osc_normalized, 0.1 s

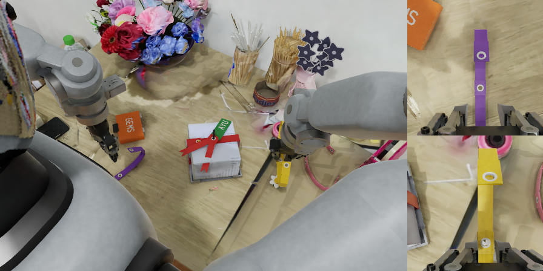R 481 -168 123, 25 11 -96, 39 -92 0, 20. L 252 235 117, 0 0 -100, -28 -96 0, 35. Camera -14 -225 848, 50 31 -81, 52 -85 0

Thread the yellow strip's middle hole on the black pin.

[-0.009, 0.032, 0.015, 0.000, 0.000, 0.000, 0.82, -0.001, -0.003, 0.000, 0.000, 0.000, 0.000, 0.32]
